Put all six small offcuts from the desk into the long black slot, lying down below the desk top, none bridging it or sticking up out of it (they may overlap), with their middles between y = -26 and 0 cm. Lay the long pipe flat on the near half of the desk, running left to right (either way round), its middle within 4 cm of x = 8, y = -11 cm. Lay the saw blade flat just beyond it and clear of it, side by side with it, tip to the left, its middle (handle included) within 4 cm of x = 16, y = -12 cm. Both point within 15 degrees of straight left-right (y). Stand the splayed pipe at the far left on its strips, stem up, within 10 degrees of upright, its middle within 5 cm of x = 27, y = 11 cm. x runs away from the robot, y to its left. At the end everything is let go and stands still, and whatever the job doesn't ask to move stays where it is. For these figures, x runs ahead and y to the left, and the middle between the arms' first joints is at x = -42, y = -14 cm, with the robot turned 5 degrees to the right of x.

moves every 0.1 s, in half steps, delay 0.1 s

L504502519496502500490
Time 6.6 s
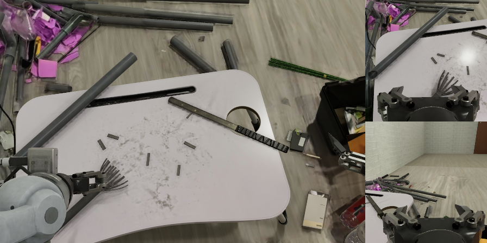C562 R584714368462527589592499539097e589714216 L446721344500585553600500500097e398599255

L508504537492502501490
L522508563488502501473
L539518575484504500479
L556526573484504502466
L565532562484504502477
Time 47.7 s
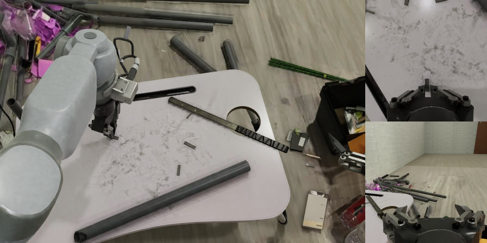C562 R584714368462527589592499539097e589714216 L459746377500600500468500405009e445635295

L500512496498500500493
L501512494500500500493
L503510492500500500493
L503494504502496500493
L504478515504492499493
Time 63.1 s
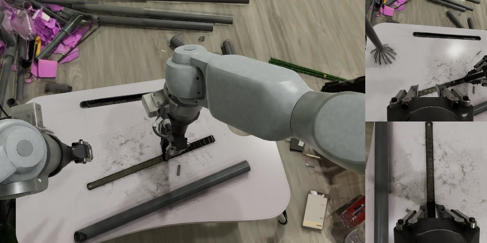C562 R489746363482598492462500592022e559628313 L449714350512591540597481513036e391611252

R502502498500500500506
R506490497500494498500
R509476493502486498500e524496503
R515474492507462495500e522494503
R510478485506446497500
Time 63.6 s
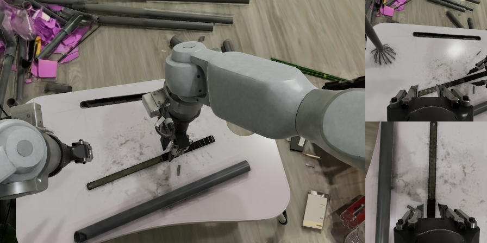C562 R491743363484598493453499588029e561627314 L449714350512591540597481513036e391611252

R512484483509438493494
R518488484509438491493
R518494482509436491491e512496501
R520496484509436491495e520504502
R509500479507440495500
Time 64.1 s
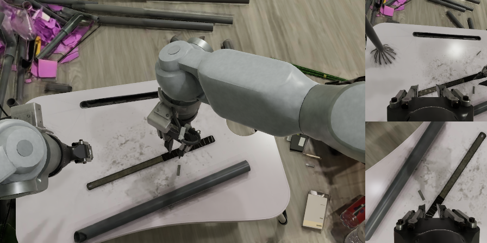C562 R496739361495600496413498549022e562623314 L449714350512591540597481513036e391611252

R512502483509442493500
R512508487507456495500
R507512489502470496500e518522504
R503510492500486496500e518528504
R493504489
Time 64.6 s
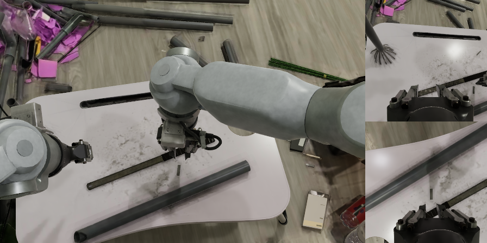C562 R498740359501600501401501512021e564622314 L449714350512591540597481513036e391611252

R496498498
hold
hold
R501514488
R501526476
R501528474
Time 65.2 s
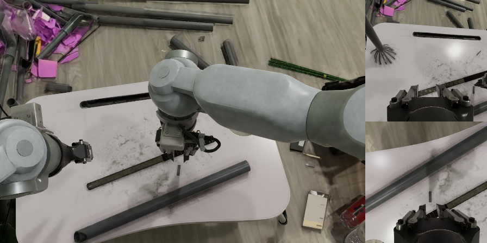C562 R498741358501600501401500512021e565624314 L449714350512591540597481513036e391611252

R504524482e520532502
R503518494e522536503
R497514492
R496508498
R500508500
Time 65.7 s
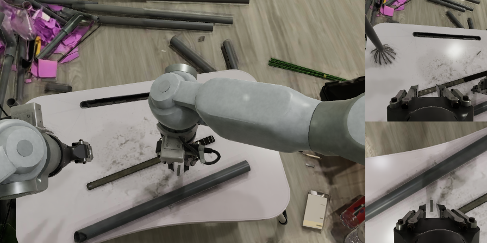C562 R498746355501600500401501511021e568630314 L449714350512591540597481513036e391611252

R500510500e512524499
R500512500e512528499
R500516496500500502479
R502518496500500502480
R509516493498500500488
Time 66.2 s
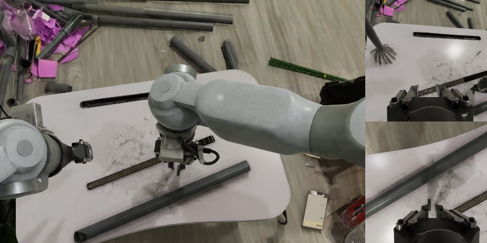C562 R497746356500600501401499511013e569633314 L449714350512591540597481513036e391611252

R511514493
R509514493
R509514493
R509514493
R509514493
R509514493
R509514493
R510496503500506500496
R508478513500512502496
R508478551505536511496
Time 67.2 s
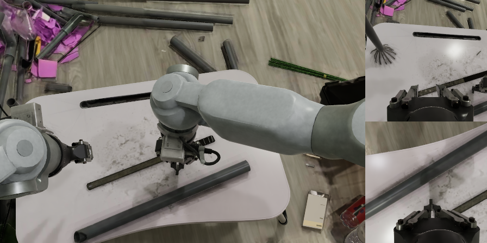C562 R497746356499600501401499513005e570634314 L449714350512591540597481513036e391611252

R503484587511558522496
R514496600513566524496e547544496
R514498598513566524496e541552493
R504496595511568528496
R506492599511566528496
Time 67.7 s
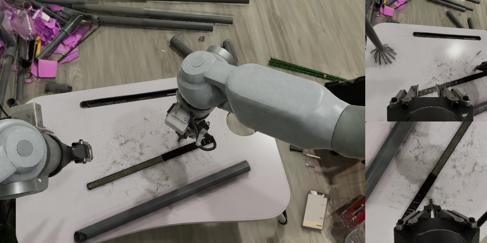C562 R498743377485598515422479558005e578640313 L449714350512591540597481513036e391611252

R511498594513566526496
R509500588513568524496
R506508581511564524496
R504512585511560524496e475558487
R502518563508544517496e471550488
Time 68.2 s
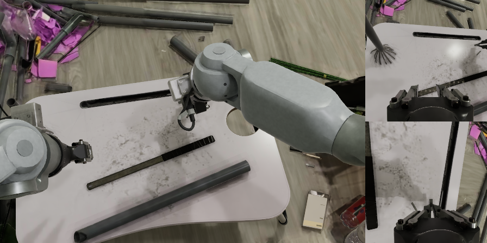C562 R501743401480590538473458586005e578649312 L449714350512591540597481513036e391611252

R499518542504530515496
R498510520501514506496
R500506504
hold
hold
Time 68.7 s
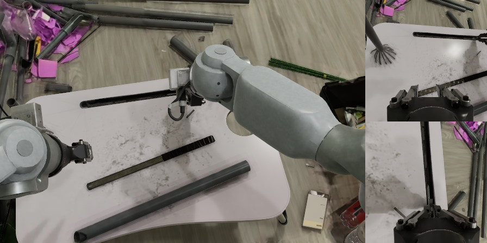C562 R501746408481588544492454588005e574655310 L449714350512591540597481513036e391611252

hold
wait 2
R500502500500500500514
R502504500500500500507
R500502500500500500509
hold
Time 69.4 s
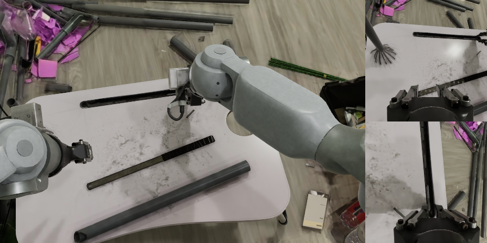C562 R501746409481588544493454588012e574655310 L449714350512591540597481513036e392611252

R509484491 L520512517504512502500
R520468484498498500500 L543522531506522503500
R558454469492496499500 L574540551505534505494e553490579
R590452457488498497500 L592548572509542507494e574492600
R611452451487498494500 L595556578511546509490
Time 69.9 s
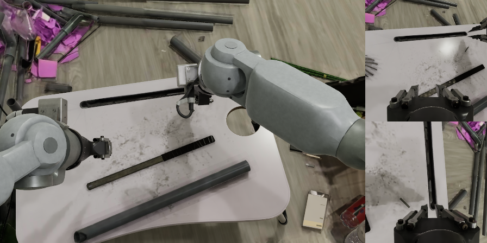C562 R507739404481590540491458590014e584651310 L461720358519589541598483492033e399611262

R609454447487496494500 L591560578511546509493
R607452449486498496500 L593560578509546509491e603518593
R609454449486498496500 L595556580509546509494e616518589
R605454450487498494505 L587552583513546512492
R603456450487498494505 L583552583513544510495
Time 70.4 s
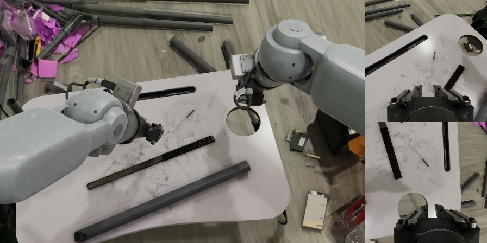C562 R533727391484595528488470595015e607640306 L488734376530587538586493449021e423616285

R575468463490498497500 L561538562507530507500
R553480476494498499500 L534522549505516505500
R524492485 L509508529504506502500
R509498493 L501504512
R500502496 L498502504
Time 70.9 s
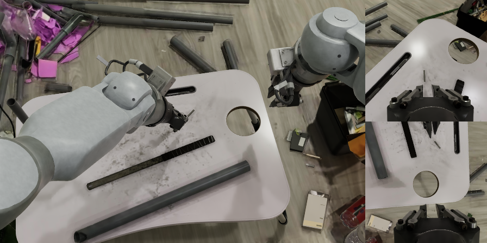C562 R547721384486597522486476596019e618635302 L501741387534587536574499433017e439624294

hold
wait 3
L516510518500498500500
L530518538
L527520529
L509514523
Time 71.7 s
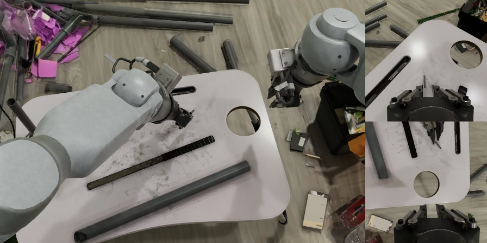C562 R547721384485597522486476596019e618635301 L504744390534587536574499433017e444628295

L499510512
L502508502
L500508500
L500510500
L500512496500498500483
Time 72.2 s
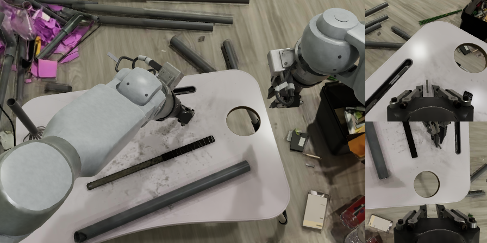C562 R547721384485597522486476596019e618635301 L505745393534587537575499434017e447631296

L501514494500498500483
L503514488498500500491
L503512488
L503512488
L503512488
L499496494500506502497
L494480499502510502497
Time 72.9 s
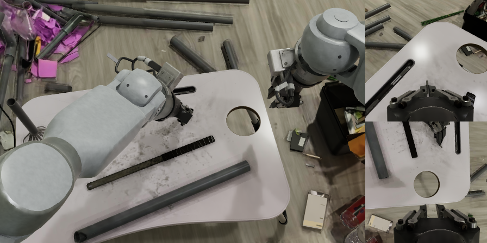C562 R547721384485597522486476596019e618635301 L504746394533586538575500434003e447631296

L472478519513528508497
L449482540527546513497
L432494542530550518497e488516497
L432496542528550518497e490526497
L443502539526548515497
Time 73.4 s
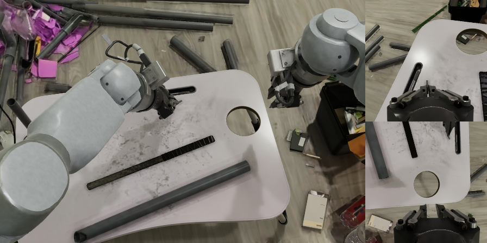C562 R547721384485597522486476596019e618635301 L496743399539583540546520414003e446631296

L443506541528546516497
L458514529521534513497
L467518520515522508497
L488508513508510503497
L491502505
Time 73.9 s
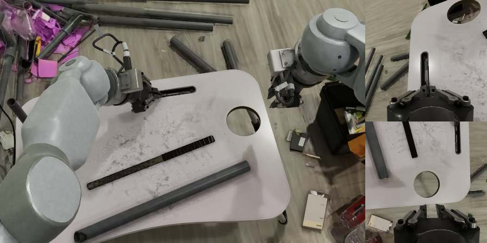C562 R547721384485597522486476596019e618635301 L487745406545579542515539409003e449641295

L498498504
hold
hold
hold
hold
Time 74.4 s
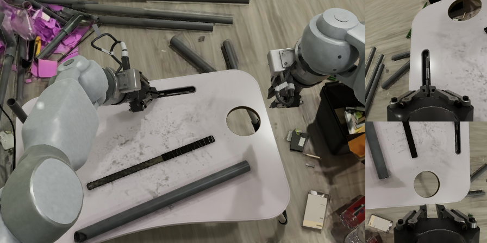C562 R547721384485597522486476596019e618635301 L486745406544579542515540409003e449642295

L500500500500500500514
L500502502500500500507
L500500502500500500507
hold
L501478490
L500456482
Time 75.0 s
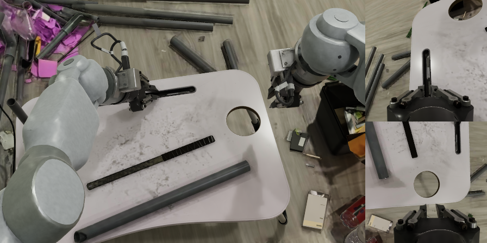C562 R547721384485597522486476596019e618635301 L486745407544579542515540410011e448640295

L507428461500500500507
L520416438498502500507
L526434439496504500507
L522460452e460450481
L512488471e473484489
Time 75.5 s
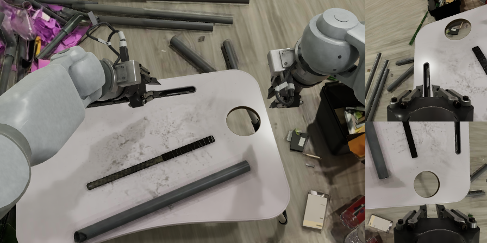C562 R547721384485597522486476596019e618635301 L488728398544579542514540410018e438618293

L509492491
L506496499
hold
hold
L502498502
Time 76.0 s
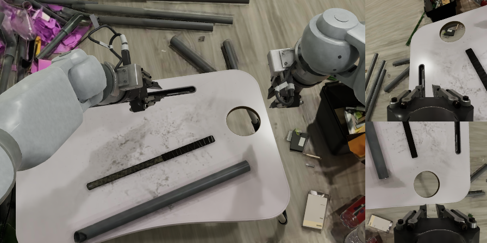C562 R547721384485597522486476596019e618635301 L488727396544580541514539409019e435617292

L502496502
hold
hold
hold
hold
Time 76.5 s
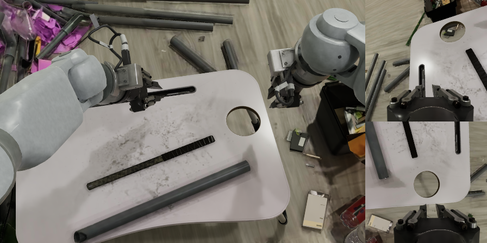C562 R547721384485597522486476596019e618635301 L488727396544580542514540409019e435617292

hold
hold
hold
hold
hold
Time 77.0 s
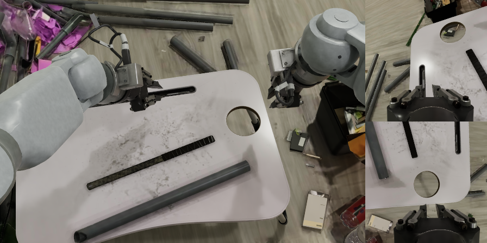C562 R547721384485597522486476596019e618635301 L489727396544580542514540409019e435617292

done
